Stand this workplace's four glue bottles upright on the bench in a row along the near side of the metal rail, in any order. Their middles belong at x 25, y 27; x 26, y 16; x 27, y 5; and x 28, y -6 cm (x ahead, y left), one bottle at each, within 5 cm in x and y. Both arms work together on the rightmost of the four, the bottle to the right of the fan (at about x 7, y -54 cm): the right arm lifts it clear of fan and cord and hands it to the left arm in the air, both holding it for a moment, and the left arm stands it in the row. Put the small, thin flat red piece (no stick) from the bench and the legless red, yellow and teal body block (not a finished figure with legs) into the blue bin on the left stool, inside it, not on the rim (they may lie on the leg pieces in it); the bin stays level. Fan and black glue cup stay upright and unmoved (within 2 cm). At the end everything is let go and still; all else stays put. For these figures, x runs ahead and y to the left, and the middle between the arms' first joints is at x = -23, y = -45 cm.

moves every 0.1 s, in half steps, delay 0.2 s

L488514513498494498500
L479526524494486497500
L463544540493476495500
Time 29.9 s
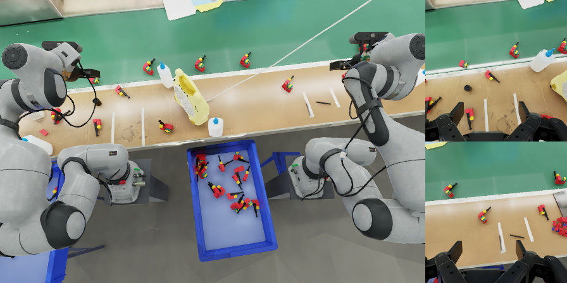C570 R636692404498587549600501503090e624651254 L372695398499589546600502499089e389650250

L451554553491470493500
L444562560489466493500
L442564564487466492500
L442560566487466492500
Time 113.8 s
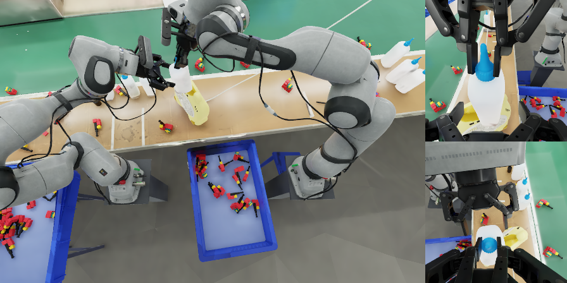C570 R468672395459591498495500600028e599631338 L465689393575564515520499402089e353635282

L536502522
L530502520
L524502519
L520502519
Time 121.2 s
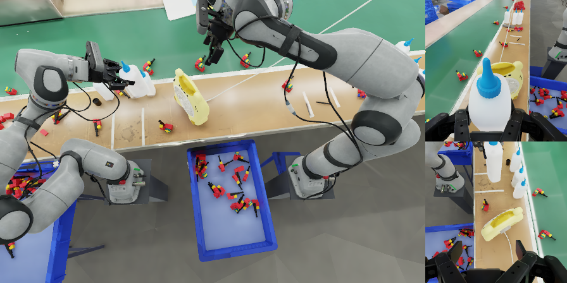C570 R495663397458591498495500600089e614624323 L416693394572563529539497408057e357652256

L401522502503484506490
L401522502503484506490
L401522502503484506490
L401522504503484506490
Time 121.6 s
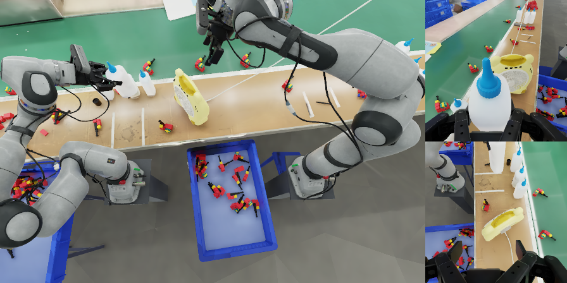C570 R495664396458591497494500600089e614624323 L401696396569563536548498412057e362653252

L401520504503484506490
L399520506501484506490
L396518508501484506490
L394520511501484508490
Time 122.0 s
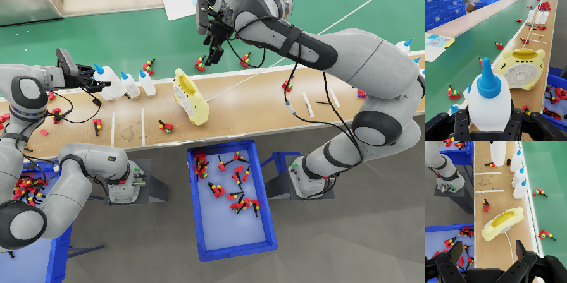C570 R495664396458591497494500600089e614624323 L388698397565562543556498417057e366654250

L390522513499482508490
L387526517499482510490
L385530518497482512490
L383534522497482512490
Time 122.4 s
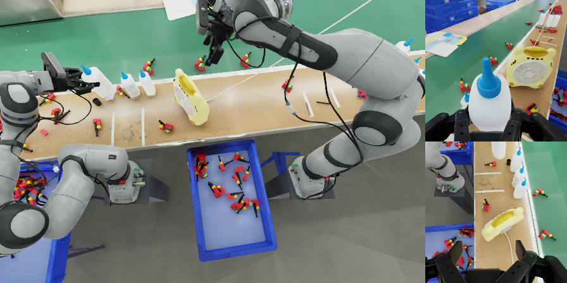C570 R495664396458591497494500600089e614624323 L375699397562561550564498423057e368654249

L382536524497482512490
L384540526495482511490
L386544527495480511490
L388548529494480513490
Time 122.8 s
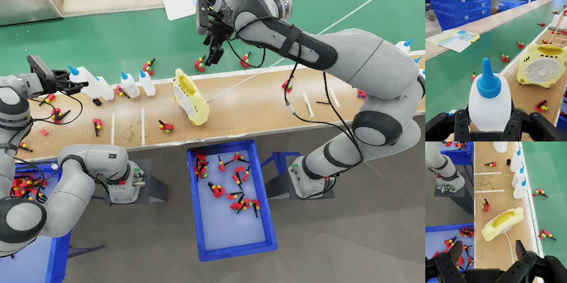C570 R495664396458591497494500600089e614624323 L360702399557560556571498430057e369651251

L391552531494480513490
L395556536494482513490
L400560540495482511490
L408562547495482511490
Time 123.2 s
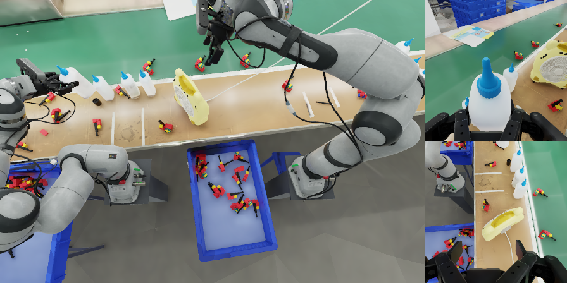C570 R495664396458591497494500600089e614624323 L346707402549561562579498439057e367647256

L415564552495484509490
L423566557495484509490
L426566562495484507490
L430568564497482508490
